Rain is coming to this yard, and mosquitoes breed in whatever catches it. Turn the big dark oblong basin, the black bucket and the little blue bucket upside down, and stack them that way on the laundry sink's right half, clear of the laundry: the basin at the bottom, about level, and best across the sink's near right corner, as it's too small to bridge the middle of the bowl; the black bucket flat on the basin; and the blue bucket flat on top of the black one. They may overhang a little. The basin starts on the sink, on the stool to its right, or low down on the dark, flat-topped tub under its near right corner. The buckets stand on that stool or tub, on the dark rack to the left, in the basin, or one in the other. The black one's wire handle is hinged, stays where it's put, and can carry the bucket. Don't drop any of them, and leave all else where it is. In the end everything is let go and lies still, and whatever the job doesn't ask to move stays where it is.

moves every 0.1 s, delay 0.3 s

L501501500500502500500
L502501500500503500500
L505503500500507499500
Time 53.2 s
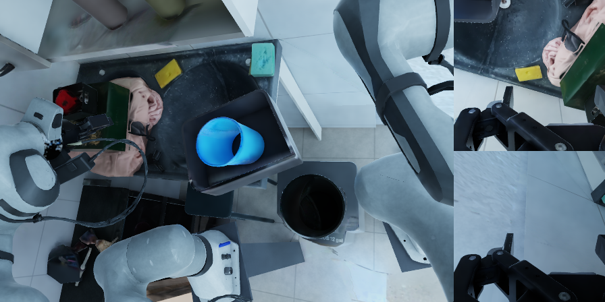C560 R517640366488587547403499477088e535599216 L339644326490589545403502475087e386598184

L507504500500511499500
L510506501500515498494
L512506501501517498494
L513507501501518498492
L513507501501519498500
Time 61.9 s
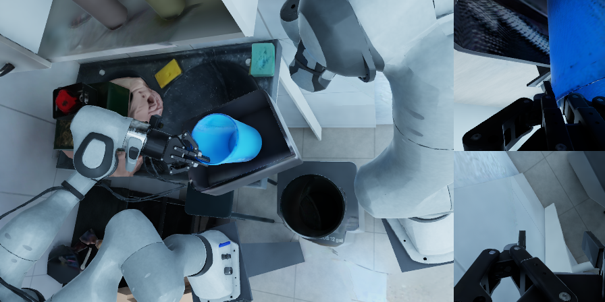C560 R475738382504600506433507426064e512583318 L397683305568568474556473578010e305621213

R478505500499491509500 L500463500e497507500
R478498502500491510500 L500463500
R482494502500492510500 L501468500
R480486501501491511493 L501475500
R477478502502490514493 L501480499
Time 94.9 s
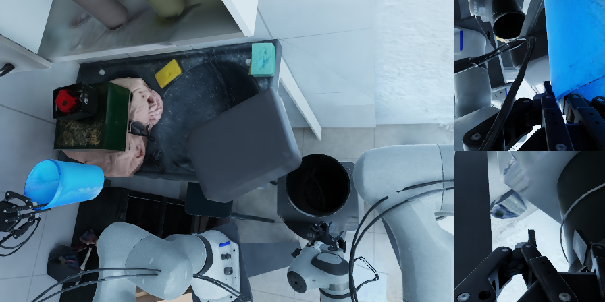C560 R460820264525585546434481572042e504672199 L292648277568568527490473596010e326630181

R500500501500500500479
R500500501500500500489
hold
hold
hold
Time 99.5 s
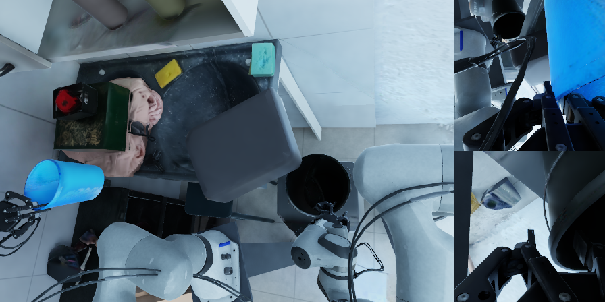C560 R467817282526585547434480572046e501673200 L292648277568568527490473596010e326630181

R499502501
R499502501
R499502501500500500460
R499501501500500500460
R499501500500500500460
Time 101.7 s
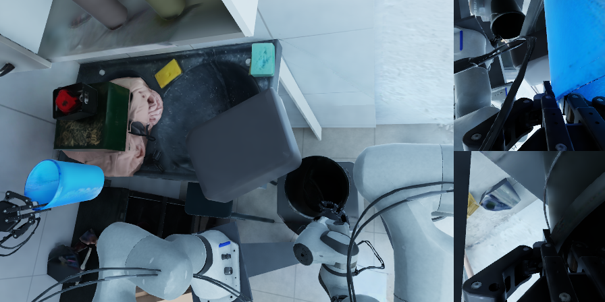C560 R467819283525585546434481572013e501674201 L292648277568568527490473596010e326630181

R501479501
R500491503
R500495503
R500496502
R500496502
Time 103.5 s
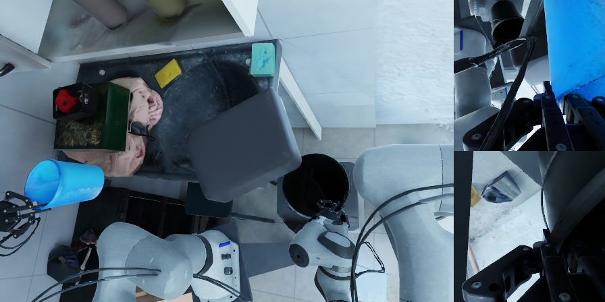C560 R469804282528584546434482573013e504661198 L292648277568568527490473596010e326630181

R520449490504503486490e522468497
R516450493504502484490
R509454500505500483490
R503458502504499482490
R498464507503497481490
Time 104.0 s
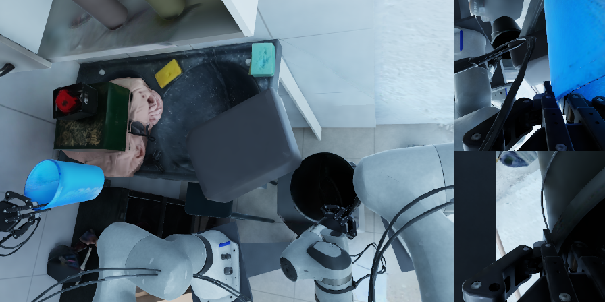C560 R480781277548572550434492575013e510647196 L292648277568568527490473596010e326630181

R496468510502495480490
R493472516502495481490
R493473518502494482490
R494474521501494481490
R494473521500493481490
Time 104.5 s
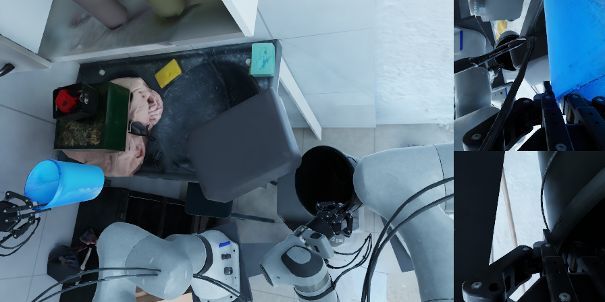C560 R480761281565550557429512570013e506642198 L292648277568568527490473596010e326630181

R495471522500494481490
R496469523500494482490
R499465522500495481490e498505500
R499463521500495481490e501504499
R500460518500495481490
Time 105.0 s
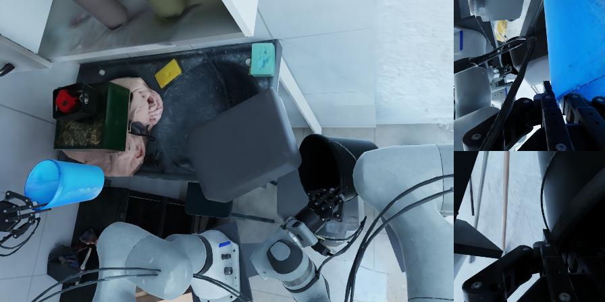C560 R478747293570527566429536561013e500644199 L292648277568568527490473596010e326630181

R500458516500495481490
R501454511502497480490
R500454509503498480490
R498455505503499481490
R497455502503499481490
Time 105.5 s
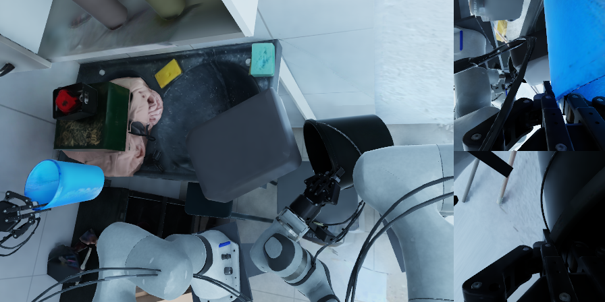C560 R478726302569502572441560555013e500643199 L292648277568568527490473596010e326630181

R495454497504499481490e510501497
R493456495506499481490e511504497
R491459493507500481490
R489461492507501480490
R485465490507501481490
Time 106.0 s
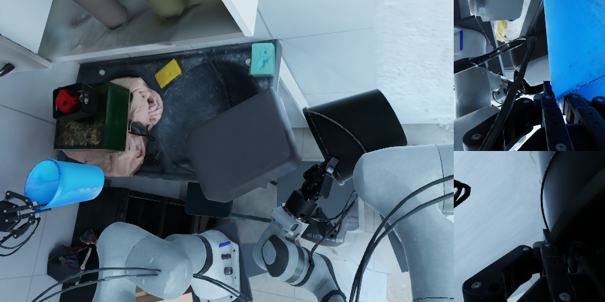C560 R477703303563474573463573558013e502641199 L292648277568568527490473596010e326630181

R484466488508500481490
R482470486509500482490e507511497
R481472485509500482490e508512497
R477476484509499482490
R477479484509499481490
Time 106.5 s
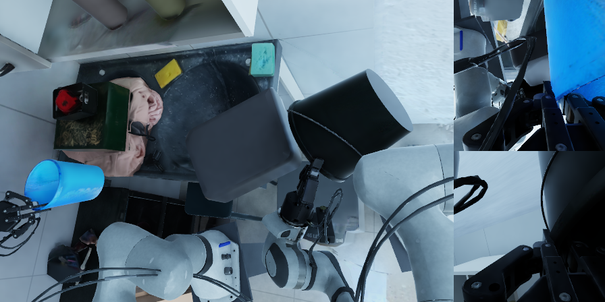C560 R469684298548445568488573567013e505643198 L292648277568568527490473596010e326630181

R474482484510499482490
R473485484510498483490
R470490485510497483490
R469492485510497483490
R467496485510496483490
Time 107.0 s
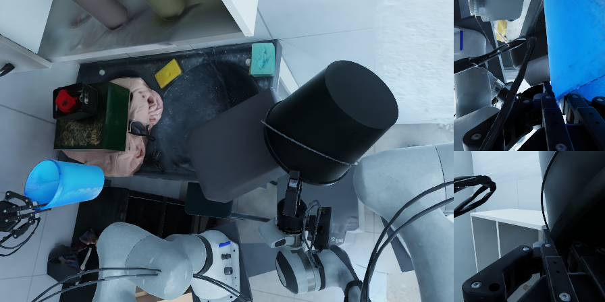C560 R456674291523423559508562578013e508647197 L292648277568568527490473596010e326630181

R466500485510495483490e508517498
R480501491506497490490e506512499
R481502492506497492490
R474505491507496489490
R476505492507496490490
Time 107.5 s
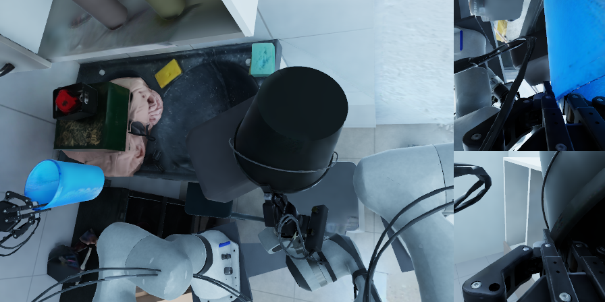C560 R441673284495412548515546587013e510652196 L292648277568568527490473596010e326630181

R479507494506496492490
R473510491506494490490
R474509492506495490490
R478510495506495492490
R478511494506494493490e487506502
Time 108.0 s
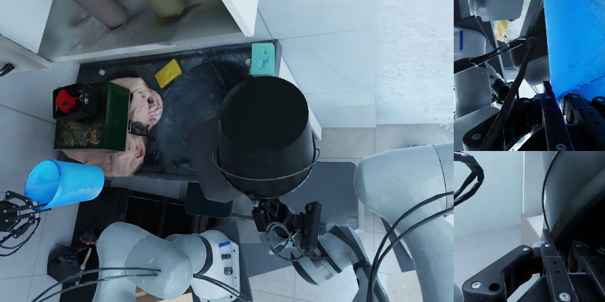C560 R427676280473411538513535593013e510657196 L292648277568568527490473596010e326630181

R478511494506495493490e484504503
R487506498504498497490
R489504497502498497490
R491505494503497497490
R491505496503497497490e491500502
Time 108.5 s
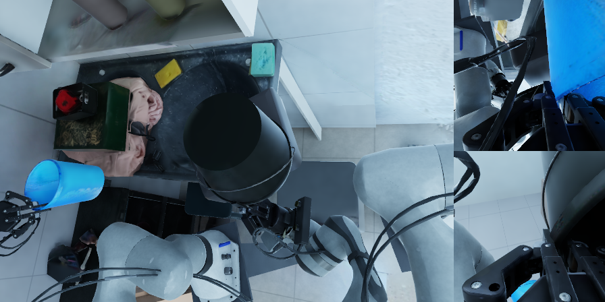C560 R417682278459413527508527596013e507661197 L292648277568568527490473596010e326630181

R493503499503498498490e486499503
R494502500
R495501499502500499490
R496502497
R496503497503499499490e490499502
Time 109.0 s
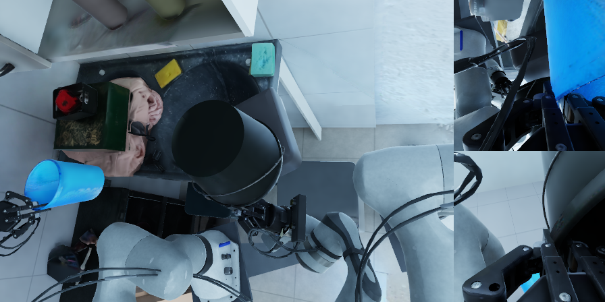C560 R412684276453415523504524597013e504661198 L292648277568568527490473596010e326630181

R495503498502499499490e488498503
R497501500
R499498502
R501498499
R501499499
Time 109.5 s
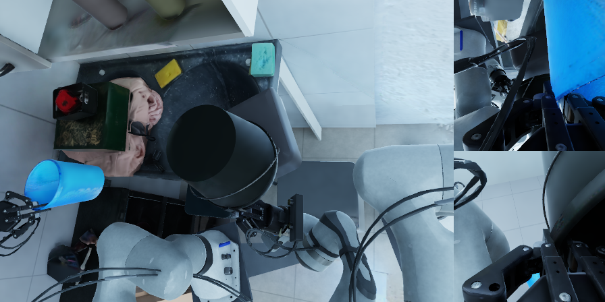C560 R410686276450416520502522597013e501660198 L292648277568568527490473596010e326630181

hold
hold
hold
hold
hold
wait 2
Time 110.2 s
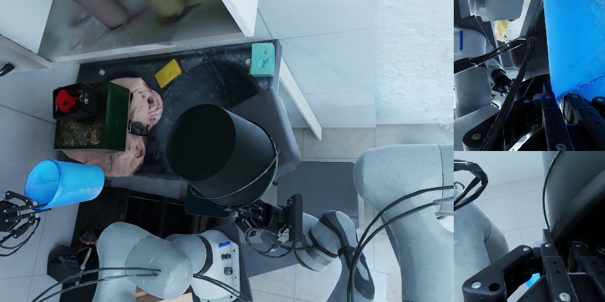C560 R410686275450415520503521598013e500660199 L292648277568568527490473596010e326630181

hold
R500501503500499500490
R501503506499498500490
R501508513498497499490
R502513517497496499490e487506504
R502516514497496499490e485508505
R501517510
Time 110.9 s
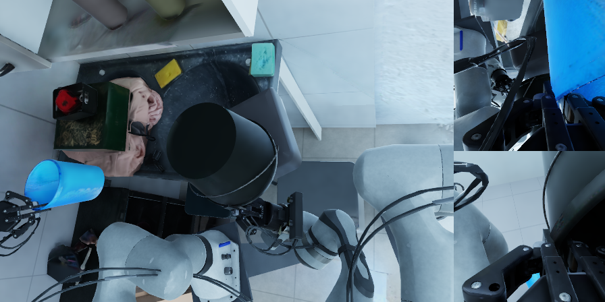C560 R411687278450416520501523597013e499662199 L292648277568568527490473596010e326630181

R499515503
R501512499
R502507499
R500505500e489496503
R499504501e489494503
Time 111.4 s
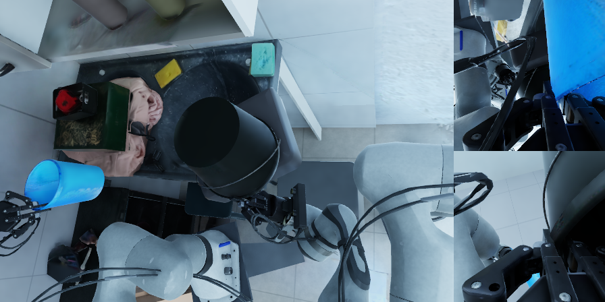C560 R411694282449417520497525597013e494666201 L292648277568568527490473596010e326630181

R499503501
R499502502498500499514
R500502500499499499510
R500501500499499499510
hold
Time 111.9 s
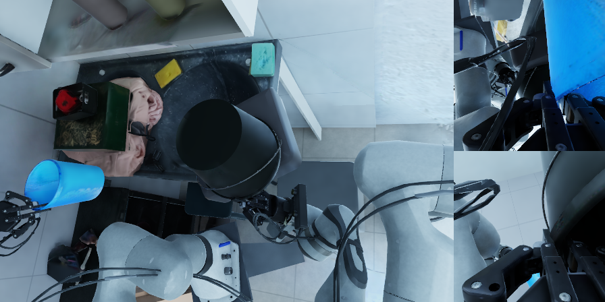C560 R411695282449416520498524597013e492666202 L292648277568568527490473596010e326630181

hold
hold
hold
hold
hold
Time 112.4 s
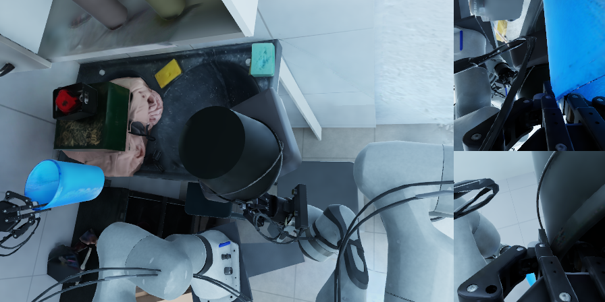C560 R411696282448417520497525597023e492666202 L292648277568568527490473596010e326630181

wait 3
R500503500498500500500
R500505499496500500500
R501510498492501501508
R502514497490501501508
R503516497487501500510
R504515497486500500505
R506511497484500501505
R507510496483501501500
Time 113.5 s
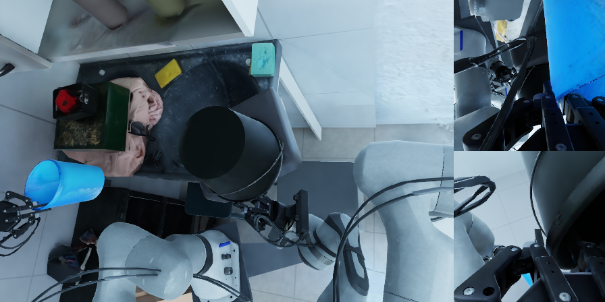C560 R411702281448421532497540592031e492661202 L292648277568568527490473596010e326630181

R508509497482501500500e515477494
R509507496482500500500e520477493
R513503492484499500500
R517501489486500500500
R516496489487501500500e522471498
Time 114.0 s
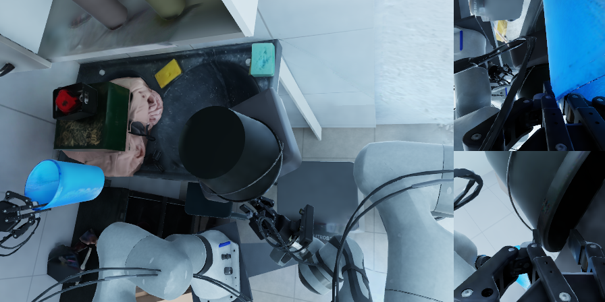C560 R414707279449435556496567574036e495649200 L292648277568568527490473596010e326630181

R515493489489501500500e526474498
R512486490494500500500
R509481493497500500500
R502479500
R499479501e515484502
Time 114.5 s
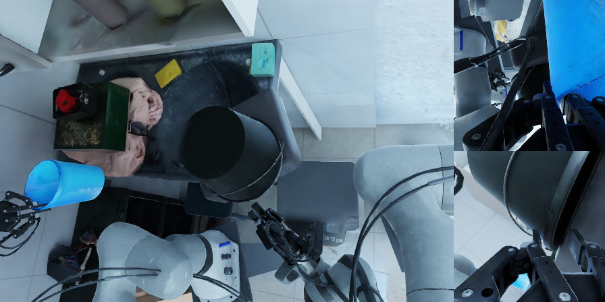C560 R422705272449448568496581559036e505636199 L292648277568568527490473596010e326630181

R499485503e516494499
R499491505
R498497510
R494500513
R493501513
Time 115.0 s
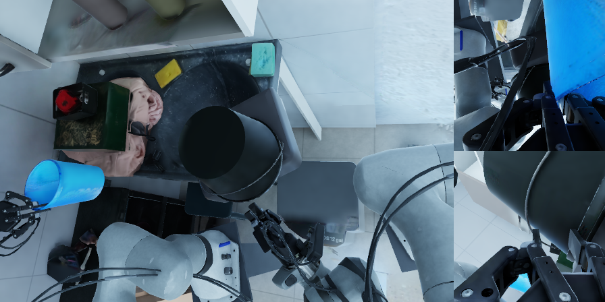C560 R422696273449449569496582558036e510628200 L292648277568568527490473596010e326630181

R495501512
R495501513e501509497
R495501513e500509497
R495501512
R496501510
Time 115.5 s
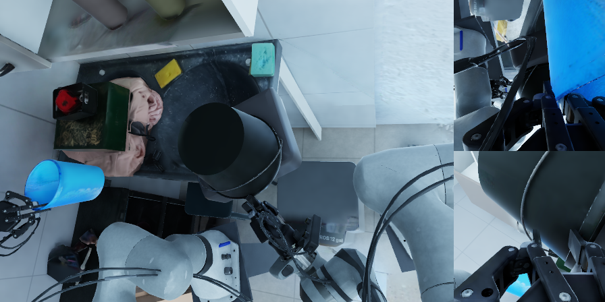C560 R420696280450449570496582557036e509630200 L292648277568568527490473596010e326630181

R496501508
R496501508
R497501507
R497501507
R498500505
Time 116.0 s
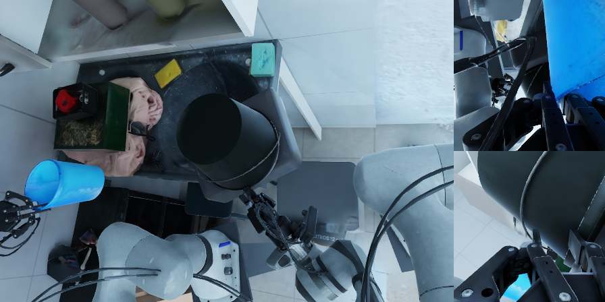C560 R418696285450449570496582557036e508632199 L292648277568568527490473596010e326630181

R498500504
R498500504
R498501503
R498501502
hold
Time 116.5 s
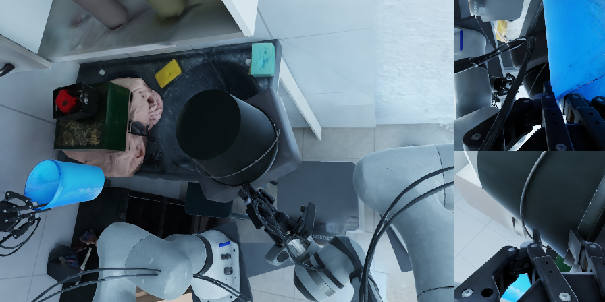C560 R417696288450449570496582557036e507633199 L292648277568568527490473596010e326630181

hold
hold
hold
hold
hold
hold
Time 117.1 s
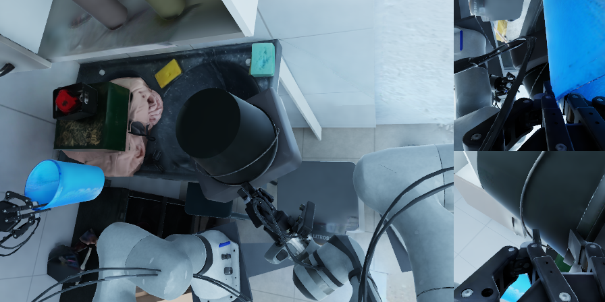C560 R417696288450449570496582557036e507633199 L292648277568568527490473596010e327630181

R501500498 L502496497
R502500495 L504493493498500500490
R505500489 L508484485496499500490
R507499483 L511478481495498501490
R508499480 L513474478494498501490
R508499481 L515475478494498501490
R507499482 L514476480494499500490
R506499480500500500509 L515475481494498500490
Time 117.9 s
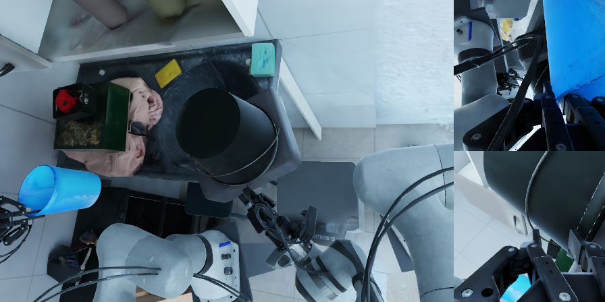C560 R418697282449449569496582557036e509632199 L296640269567571523488480597010e331626180

R505499479500500500509 L515475481493498499490
R505499479500501500506e513499499 L516474481493497500490
R504499486e510501499 L511483487495498500490
R502499484501500500513 L512482489496498500490
R501499482501500500513 L516479488494497499490
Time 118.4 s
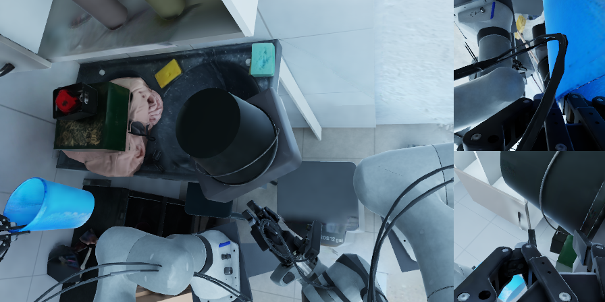C560 R421697273449449570496582557045e513630199 L303627259566574516484492598010e338618179

R500500477500501500510 L519471485492497499490
R501499484 L512481490495498500490
R501499486500500500516 L513482494495497500490
R500499483500500500516e508503499 L517479493494496499490
R500499476501500500513e510504498 L523471490492496499490
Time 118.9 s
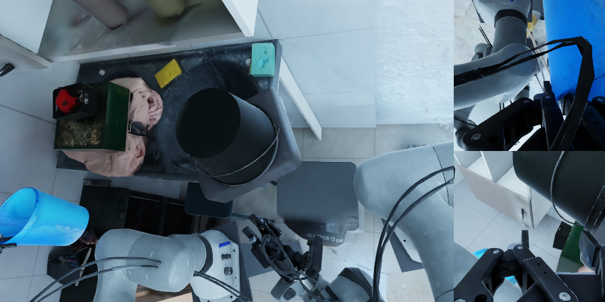C560 R420697263450449570496582557058e517631198 L310616252565575511480502598010e345611180

R501498484 L514481494495497500490
R501499491501500500510 L515483498495497499490
R499500491500501500510 L519480499493496498490
R498499485500501500507 L525471499491495498490
R500499490 L516481500495497500490
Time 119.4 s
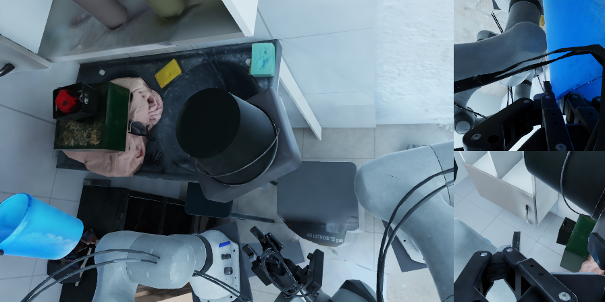C560 R420697256449448569496582558077e519632198 L318606250565576508474513596010e351603183

R501500496 L516484502495496499490e508491506
R501500497 L520482504493494497490
R501500495 L527475507491495497490
R501500496 L517483505494497499490
R502500498 L517486507494496498490
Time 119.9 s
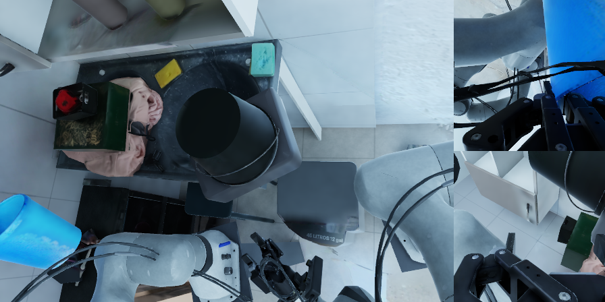C560 R419696252450449569496582557085e519632198 L329595250567575503466526590010e356597187

R502500499 L521484508492494497490
L528480513490494497490
L517487510494496499490
L516490509494495497490
L521489510492494495490
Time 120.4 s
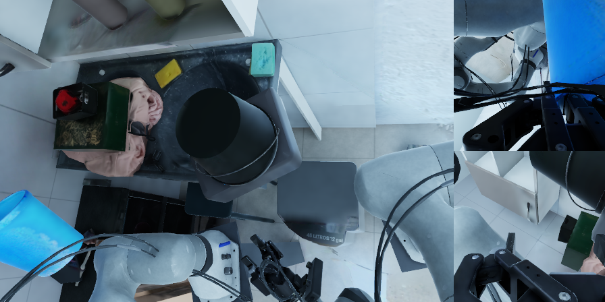C560 R419697251450449569496582557085e519632198 L341586255569573497460541582010e362591192

L527486517490494495490
L527489522489494495490
L527491520488493494490
L523495515491494495490
L522497518490494494490
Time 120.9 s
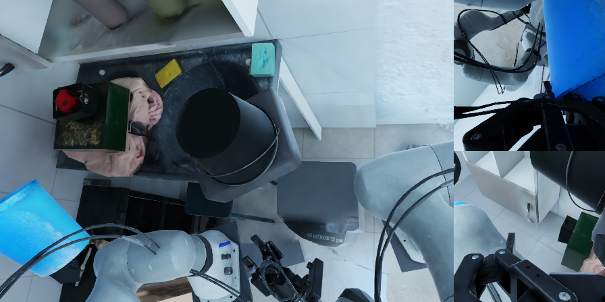C560 R419696251450448570496582558085e519632198 L351580262573568493456556570010e368585199

L524499521488493493490
L519500517491496494490
L518503519491495494490
L520504520488493492490
L517505516492495493490e505499502
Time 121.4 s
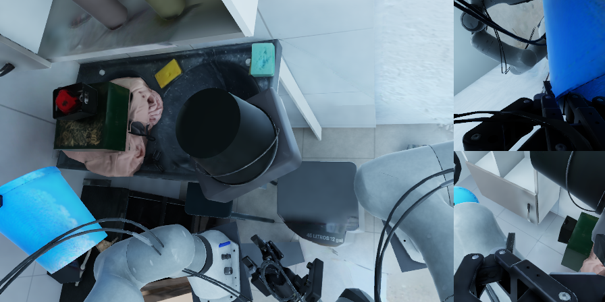C560 R419696251450448570496582558085e519632198 L364579272581558487456573553010e374581205

L515508519491496493490e503499503
L515508520488494491490
L513507516492497492490
L511511518492496493490
L512511519488495492490
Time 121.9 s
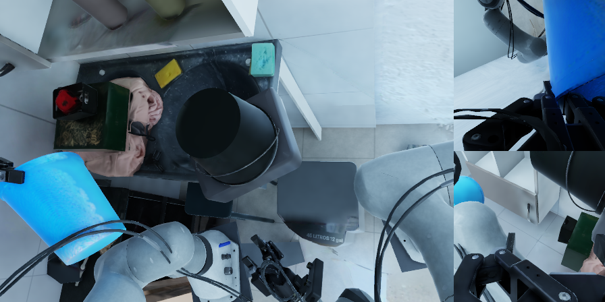C560 R419696251450448570496582558085e519632198 L372582281589544485462587533010e377579208

Re505501500 L516519527486494487490
Re505501500 L515522530486495487490
L507510515492496493490
L506509513492496493490
L506515520489495490490
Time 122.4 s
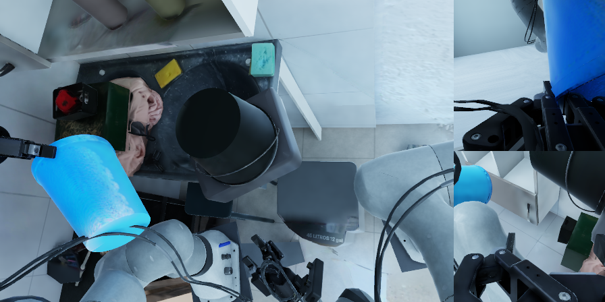C560 R419697251450449570496582557085e519632198 L378590293596525485477597511010e378577213

L507515518492497491490
L505515519492497492490
L504513519489496491490
L504513516492497491490
L504516518493497491490
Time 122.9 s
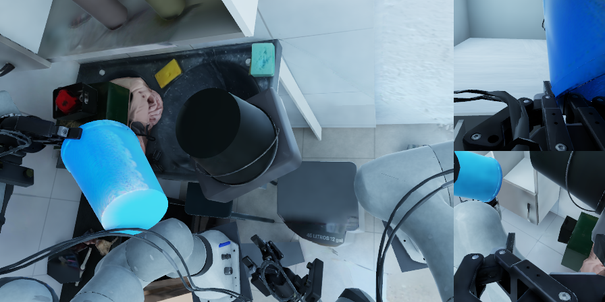C560 R419696251450449570496582558085e520632198 L381597301599510488489599495010e377575219

L502514520490495491490
L503521526487494486490
L503525527487495484490
L501520525488495486490
L500519524488494487490
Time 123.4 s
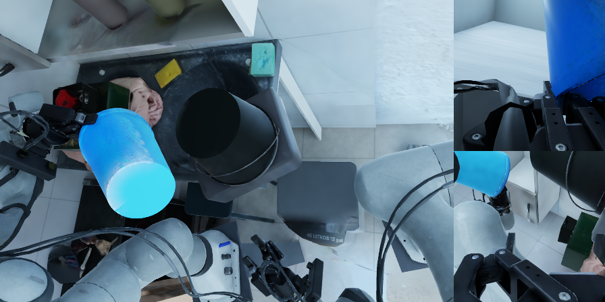C560 R419696251450448570496582558085e520633198 L383606312599488496510596475010e374573226

L501519522488493486490
L501519522489494486490
L500519520489494485490
L499518520489494486490
L499518517489493485490
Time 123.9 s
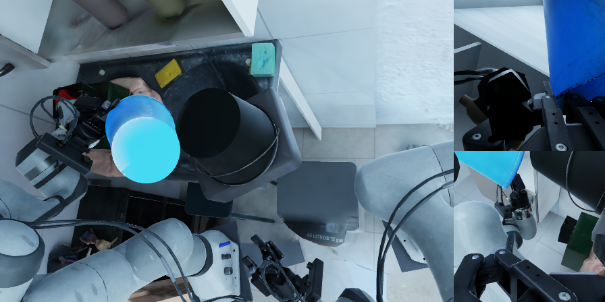C560 R419696251450448570496582558085e520633198 L384617325593464511537583457010e368572239

L500518516490494485490
L499518515490494484490
L499516513491494485490
L499509507495496491490
L500507504496497493490
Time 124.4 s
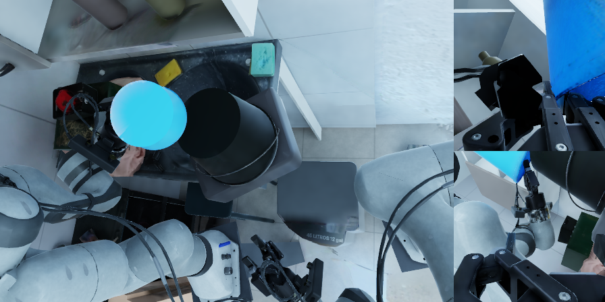C560 R419696251450448570496582558085e520633198 L383628334578445530562559448010e363572251

L499507505496497492490
L500510505495496490490
L501507503497498494490
L499504503498499496490
L499504502498498495490
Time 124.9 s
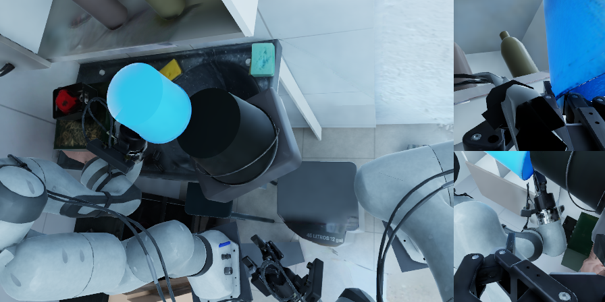C560 R419696251450448570496582558085e520633198 L383633337566437541574543448010e360574260

L499506502497498493490
L501505501497498495490
L500503502498499496490
L500503502498499496490
L500502501
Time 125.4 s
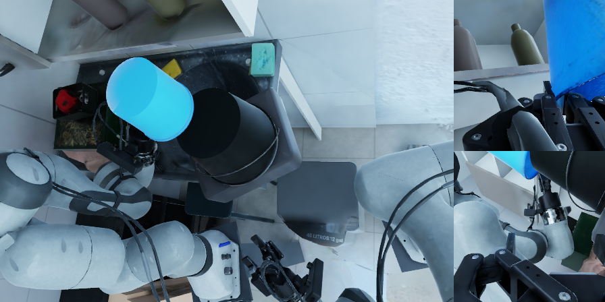C560 R419696251450448570496582558085e520633198 L383636339559434546578534448010e359576265

hold
L500498499
hold
hold
hold
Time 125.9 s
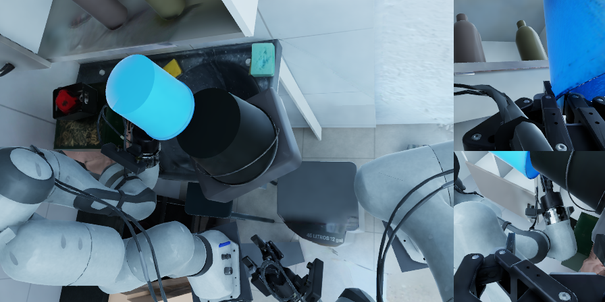C560 R419696251450448570496582558085e520633198 L383637339557433548580531448010e358576267

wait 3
L502502498500499501490
L504503497
L510508494500498502490
L513511492500497502490
L512516493
L508517495500499501490
L503515499
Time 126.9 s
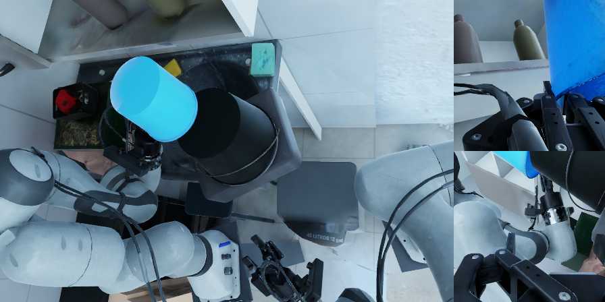C560 R419696251450448570496582558085e520633198 L385640337556434550581532451010e358577268

L502511500
L501507500
L501505500
L501502500
hold
